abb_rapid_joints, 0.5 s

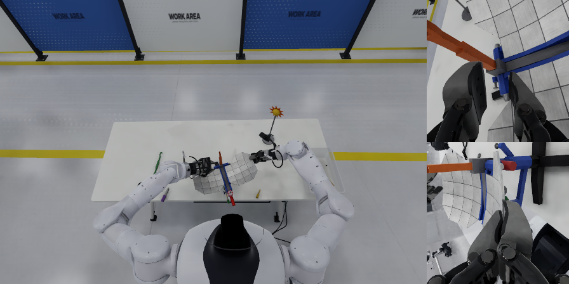R joints -20 -47 26 -67 33 -1 64, 527 -137 233, 13 84 -53, 19 -54 -82, 2. L joints 34 -37 -31 -102 63 -33 -5, 467 63 252, 35 -84 -42, -88 -13 -46, 23. Camera -94 26 1335, 55 3 -84, 2 -100 -3
T_ROB_R: MoveAbsJ [-19.5,-47.2,26.4,-66.7,32.7,-1.4,64.4], vmax, fine, tool0;
T_ROB_R: g_MoveTo 2.3;
T_ROB_L: MoveAbsJ [34.3,-36.9,-30.5,-101.6,63.4,-32.9,-4.6], vmax, fine, tool0;
T_ROB_L: g_MoveTo 22.5;

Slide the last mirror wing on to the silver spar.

T_ROB_R: MoveAbsJ [-19.6,-47.3,26.5,-66.8,32.6,-1.3,64.3], vmax, fine, tool0;
T_ROB_R: g_MoveTo 19.5;
T_ROB_L: MoveAbsJ [34.2,-35.9,-31.7,-103.4,59.1,-30.1,-10.0], vmax, fine, tool0;
T_ROB_L: g_MoveTo 22.7;
